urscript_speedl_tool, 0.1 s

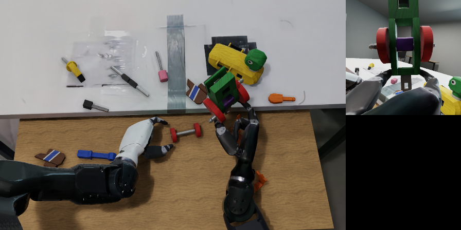R 122 790 382, -64 -23 73, 77 -19 61, 52, tips 0 95 172, 1 163 187, -13 98 116, -31 103 119, -51 105 116. L -15 934 369, 83 49 28, -22 -16 96, 54, tips 36 83 177, 37 152 185, 37 94 119, 53 96 115, 70 102 111. Camera 905, 0 91 42, 100 0 0

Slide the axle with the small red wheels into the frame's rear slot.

speedl(in_tool([0.000, 0.000, 0.000, 0.00, 0.00, 0.00]), a=5) # right
rq_move(250) # right
set_thumb([0.000, 0.000, 0.000]) # right
set_index([0.000, 0.000, 0.000]) # right
set_middle([0.000, 0.000, 0.000]) # right
set_ring([0.000, 0.000, 0.000]) # right
set_little([0.000, 0.000, 0.000]) # right
speedl(in_tool([-0.004, 0.003, 0.028, -0.02, -0.02, 0.02]), a=5) # left
rq_move(73) # left
set_thumb([0.000, 0.000, 0.000]) # left
set_index([0.000, 0.000, 0.000]) # left
set_middle([0.000, 0.000, 0.000]) # left
set_ring([0.000, 0.000, 0.000]) # left
set_little([0.000, 0.000, 0.000]) # left
